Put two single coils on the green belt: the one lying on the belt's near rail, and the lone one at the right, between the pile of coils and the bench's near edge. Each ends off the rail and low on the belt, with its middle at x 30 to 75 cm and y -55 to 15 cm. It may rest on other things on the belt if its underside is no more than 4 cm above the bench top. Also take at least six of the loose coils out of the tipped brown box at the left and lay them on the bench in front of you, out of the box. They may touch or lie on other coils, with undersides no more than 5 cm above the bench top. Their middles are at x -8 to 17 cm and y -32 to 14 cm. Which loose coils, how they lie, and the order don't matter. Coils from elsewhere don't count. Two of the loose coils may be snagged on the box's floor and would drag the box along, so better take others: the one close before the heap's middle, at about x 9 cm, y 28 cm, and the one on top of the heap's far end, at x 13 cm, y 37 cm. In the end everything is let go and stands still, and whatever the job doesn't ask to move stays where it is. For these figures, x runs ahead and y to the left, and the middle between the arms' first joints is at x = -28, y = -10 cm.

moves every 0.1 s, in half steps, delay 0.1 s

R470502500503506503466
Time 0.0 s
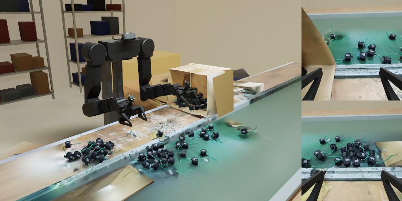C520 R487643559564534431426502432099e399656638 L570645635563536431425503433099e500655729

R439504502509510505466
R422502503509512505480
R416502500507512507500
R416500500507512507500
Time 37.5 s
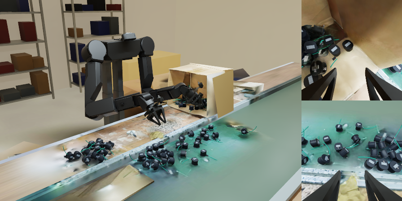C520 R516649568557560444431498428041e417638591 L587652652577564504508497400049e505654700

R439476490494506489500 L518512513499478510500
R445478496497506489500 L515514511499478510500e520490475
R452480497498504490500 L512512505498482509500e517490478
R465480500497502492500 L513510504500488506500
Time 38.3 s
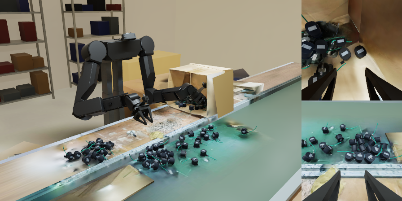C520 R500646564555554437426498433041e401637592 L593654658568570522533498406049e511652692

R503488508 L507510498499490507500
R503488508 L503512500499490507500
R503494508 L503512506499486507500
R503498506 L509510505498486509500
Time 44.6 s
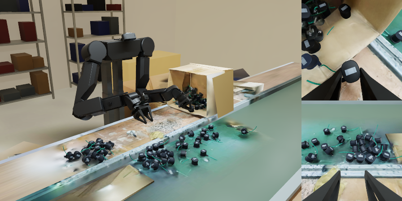C520 R500645564557553437426499433041e401638592 L567661648566575504502503400030e493656699

L436504461494518500500e485504519
L446500465497518497500
L463498478497512500500
L479508487
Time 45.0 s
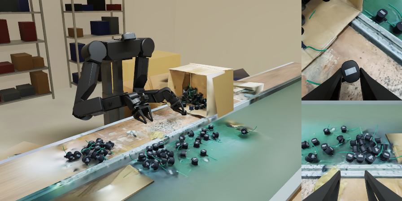C520 R500645564557553437426499433041e401638592 L555664642565576495490502401030e488657703

L491514489e516500509
L492520490e523502513
L498520493
L498520496
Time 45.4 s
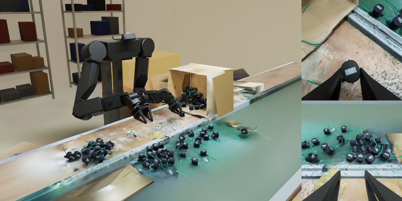C520 R500645564557553437426499433041e401638592 L553666641565576492489499401030e489657705

L494518495
L494518495e523500507
L494516495e529500510
L503512494
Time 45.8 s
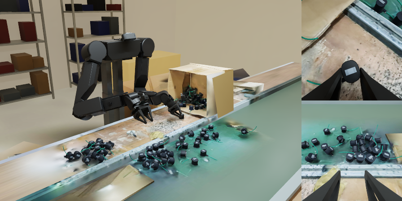C520 R500645564557553437426499433041e401638592 L551670641564576492489499401030e491657706

L501508493
L500502492
L501498493
L501498493
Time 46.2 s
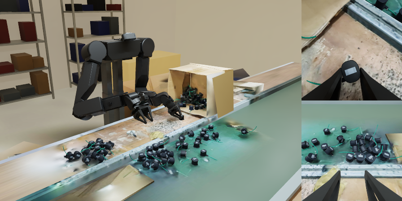C520 R500645564557553437426499433041e401638592 L551672641564576493489500401030e493657708

L501498493
L501498493
L500498494
L498498496
Le508500500
Le510500501
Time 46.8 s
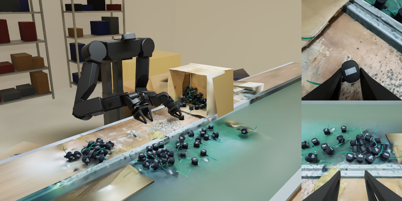C520 R500645564557553437426499433041e401638592 L551672640564576493489500401030e493657707

L504498498
L504500504
L504500504
L503500503
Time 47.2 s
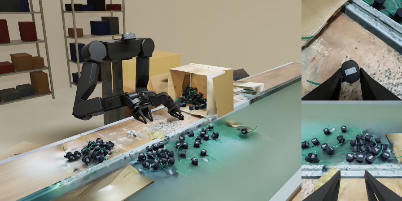C520 R500645564557553437426499433041e401638592 L551671640565576492488500401030e494657707

hold
hold
hold
L500500500500500500523
L500500500500500500523
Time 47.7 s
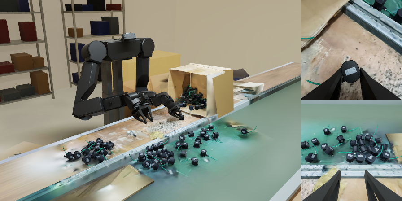C520 R500645564557553437426499433041e401638592 L552671640565576492488500401037e494657707

L500500500500500500515
hold
hold
hold
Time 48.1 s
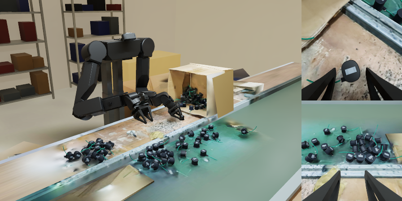C520 R500645564557553437426499433041e401638592 L552671640565576492488500401051e494657707

hold
L489464501
L477428501
L483436522493494496500
L491456549490484493500
L491482567496482496500e435502522
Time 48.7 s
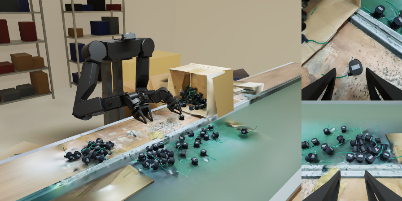C520 R500645564557553437426499433041e401638592 L550662644567574496491503400051e493657707

L490492574496480499500e426502525
L486490576494478500500
L494484570496480496500
L496486577498480496500
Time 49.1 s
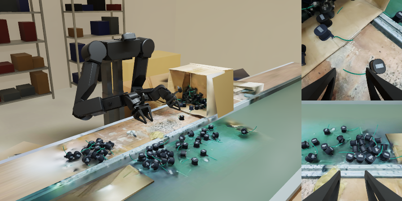C520 R500645564557553437426499433041e401638592 L549661657568573503503502400051e483657713

L496490577500480494500
L495492574498480496500e453494528
L495494547500488497500e461496513
L494496540499488499500
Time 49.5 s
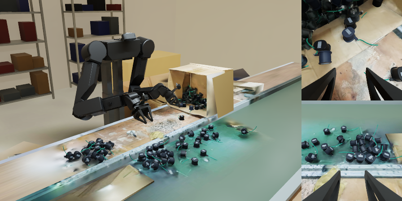C520 R500645564557553437426499433041e401638592 L550660670570570512515502401051e478657718

L492498536499490499500
L492496541499488499500
L493496537499490499500
L497494530497492497500
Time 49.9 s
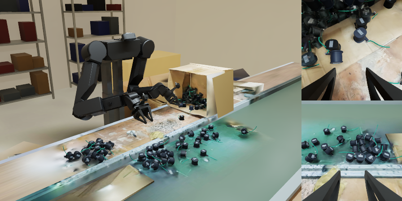C520 R500645564557553437426499433041e401638592 L549660675570570516520502402051e475656721

L497496527499494499500
L496496526499494499500
L496496526499494499500
L496496526500494500500
